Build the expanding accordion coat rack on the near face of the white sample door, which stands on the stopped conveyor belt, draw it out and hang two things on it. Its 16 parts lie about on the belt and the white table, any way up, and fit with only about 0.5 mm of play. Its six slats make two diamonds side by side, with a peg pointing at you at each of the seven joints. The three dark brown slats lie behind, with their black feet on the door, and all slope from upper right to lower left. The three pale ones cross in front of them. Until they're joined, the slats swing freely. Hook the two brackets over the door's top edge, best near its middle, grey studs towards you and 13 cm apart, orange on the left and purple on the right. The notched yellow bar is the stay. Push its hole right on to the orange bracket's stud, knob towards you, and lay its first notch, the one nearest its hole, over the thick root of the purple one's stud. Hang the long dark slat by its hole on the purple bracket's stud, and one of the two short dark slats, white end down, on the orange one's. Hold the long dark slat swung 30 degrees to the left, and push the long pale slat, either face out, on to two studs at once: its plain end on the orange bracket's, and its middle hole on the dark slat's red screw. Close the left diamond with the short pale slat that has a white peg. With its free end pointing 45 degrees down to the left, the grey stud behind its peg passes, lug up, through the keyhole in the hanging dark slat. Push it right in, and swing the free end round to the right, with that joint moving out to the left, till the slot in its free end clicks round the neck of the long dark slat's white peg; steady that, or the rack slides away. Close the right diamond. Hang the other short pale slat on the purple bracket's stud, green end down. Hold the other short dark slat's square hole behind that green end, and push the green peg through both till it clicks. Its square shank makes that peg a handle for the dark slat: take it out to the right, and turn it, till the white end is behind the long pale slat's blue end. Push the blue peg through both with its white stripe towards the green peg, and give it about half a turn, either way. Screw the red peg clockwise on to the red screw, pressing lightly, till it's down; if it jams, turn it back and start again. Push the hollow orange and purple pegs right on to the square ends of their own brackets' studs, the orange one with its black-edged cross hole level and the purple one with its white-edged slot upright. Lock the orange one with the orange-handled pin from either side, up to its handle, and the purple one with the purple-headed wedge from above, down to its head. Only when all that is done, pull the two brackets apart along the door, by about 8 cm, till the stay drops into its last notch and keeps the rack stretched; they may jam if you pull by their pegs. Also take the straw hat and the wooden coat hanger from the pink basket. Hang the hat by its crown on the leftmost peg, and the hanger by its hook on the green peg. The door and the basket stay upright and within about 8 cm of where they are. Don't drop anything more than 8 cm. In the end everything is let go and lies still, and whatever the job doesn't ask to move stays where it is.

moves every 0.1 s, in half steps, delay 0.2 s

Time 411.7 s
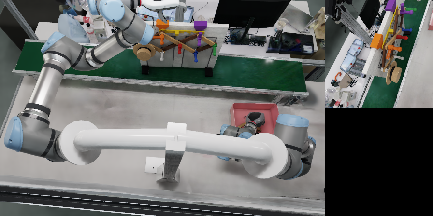C566 R667902395499600501555500584020 L513700454541591494585464538082

R498504501
R498504501
hold
hold
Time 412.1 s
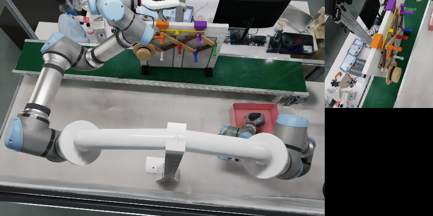C566 R667903395500600501555500584020 L513700454541591494585464538082

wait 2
R498502501500500502479
R498502501500500502479
R497496497500500500489
R500498498500500500489
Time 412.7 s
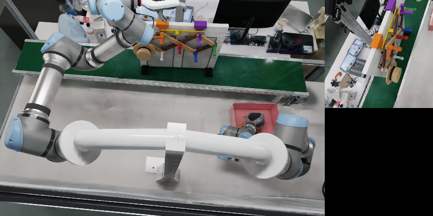C566 R667903395499600501555500584016 L513700454541591494585464538082

R499496498500500500489
hold
hold
hold
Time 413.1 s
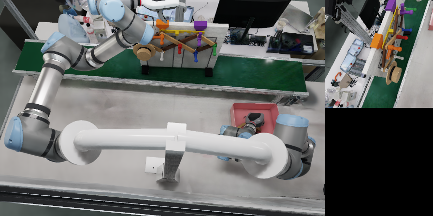C566 R667903394499600501555500584016 L513700454541591494585464538082

hold
R500486500
R500474500
R502446500
R502428499
R502414499
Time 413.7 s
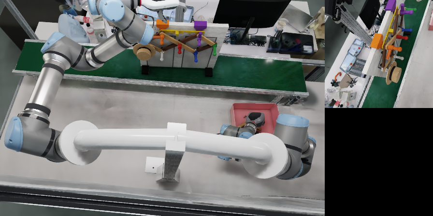C566 R666899394499600501555500584016 L513700454541591494585464538082

R502414499
R502414500502502499490
R500412502
R480400514513508497490
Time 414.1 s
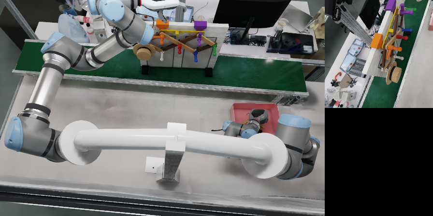C566 R667884394499600501555500584016 L513700454541591494585464538082

R463388526521514497490
R438378545531514497490
R428376553533510498490
R419378565531494497490
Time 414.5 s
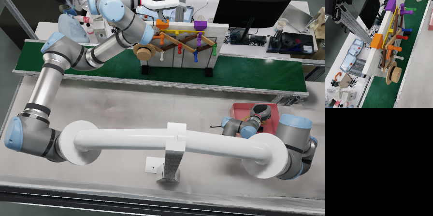C566 R662864398502599512561490579016 L513700454541591494585464538082

R420382568526484496490
R433402577519464490490
R444418581516454485490
R456448582516446477490
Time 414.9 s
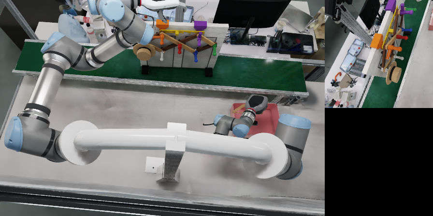C566 R648844410502596529554475581016 L513700454541591494585464538082

R461466579518450475490
R461484577520456474490
R457486576522460474490
R447482576526468475490
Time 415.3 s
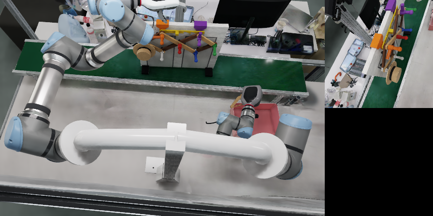C566 R640837425504592540521460589016 L513700454541591494585464538082

R442478573530472478490
R433470568533480483490
R430466562534484485490
R428458555533492489490
